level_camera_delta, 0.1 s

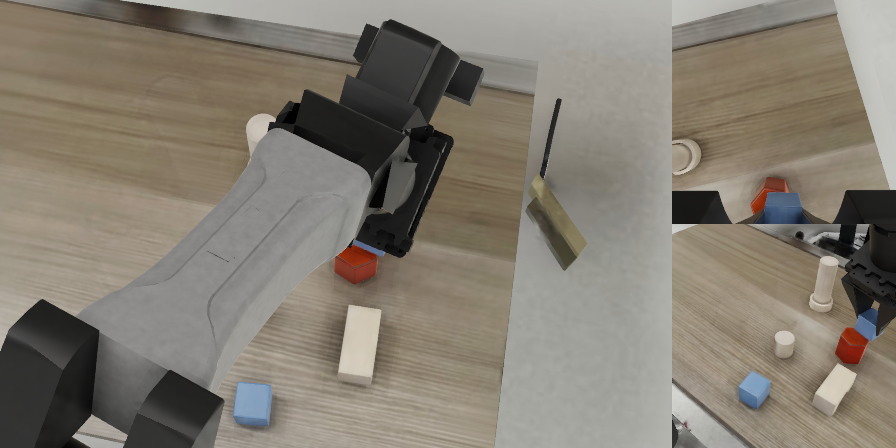R 30 753 322, 18 91 37, 91 0 -42, 26. Camera 827, 0 92 40, 100 0 0

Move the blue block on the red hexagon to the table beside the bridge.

R523476481504516498494
